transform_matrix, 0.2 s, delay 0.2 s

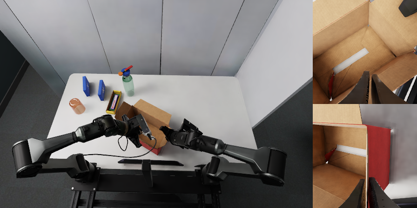R 146 -97 163, 38 36 -85, -37 -78 -50, 3. L 151 42 204, 25 -42 -87, -87 -50 0, 0. Camera -158 -40 978, 51 1 -86, 2 -100 0
right matrix: 0.846 -0.374 0.380 0.146 -0.508 -0.782 0.361 -0.097 0.162 -0.499 -0.852 0.163; gripper: 0.003
left matrix: 0.434 -0.866 0.249 0.151 -0.755 -0.500 -0.424 0.042 0.491 -0.004 -0.871 0.204; gripper: 0.000

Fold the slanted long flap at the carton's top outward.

right gripper: 0.000
left matrix: 0.421 -0.893 0.157 0.121 -0.842 -0.450 -0.298 0.062 0.337 -0.007 -0.942 0.152
